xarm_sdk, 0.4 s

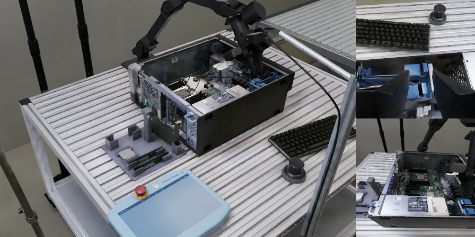R 489 316 212, 67 19 -71, 27 -96 0, 25. Camera 1538 -273 873, -77 22 -60, 27 96 0
arm.set_servo_cartesian([488.8, 315.8, 212.4, 179.8, -44.4, 16.0])
arm.set_gripper_position(252)

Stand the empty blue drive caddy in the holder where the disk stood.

arm.set_servo_cartesian([480.2, 368.2, 198.5, 179.9, -44.3, 18.2])
arm.set_gripper_position(265)
